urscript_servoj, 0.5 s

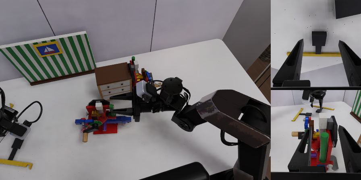R joints 35 117 -44 -74 43 -1, 320 28 167, 22 98 1, 98 -22 -1, 40. L joints 8 118 -92 50 9 136, 387 413 47, 16 19 -97, -81 59 -2, 53. Camera 58 25 663, 51 -13 -85, -26 -97 0
servoj([0.6040, 2.0340, -0.7611, -1.2944, 0.7526, -0.0198]) # right
rq_move(147) # right
servoj([0.1316, 2.0560, -1.6079, 0.8812, 0.1505, 2.3719]) # left
rq_move(111) # left

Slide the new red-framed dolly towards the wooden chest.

servoj([0.6003, 2.0368, -0.7611, -1.2962, 0.7575, -0.0233]) # right
rq_move(146) # right
servoj([0.1233, 2.0608, -1.5876, 0.8259, 0.2050, 2.3916]) # left
rq_move(109) # left
